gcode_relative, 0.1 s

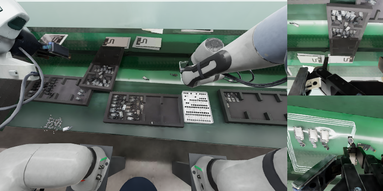R 572 -222 69, 34 2 -94, -15 99 -4, 21. L 350 366 400, 51 -1 -86, 0 100 -2, 88. Camera 43 10 704, 47 7 -88, 8 -100 -3

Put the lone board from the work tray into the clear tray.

T1 G91 G1 X6.4 Y-6.9 Z-3.2 A0.6 B-0.6 C-2.1 S0.0
T2 G91 G1 X0.0 Y0.0 Z0.0 A0.0 B0.0 C0.0 S87.9
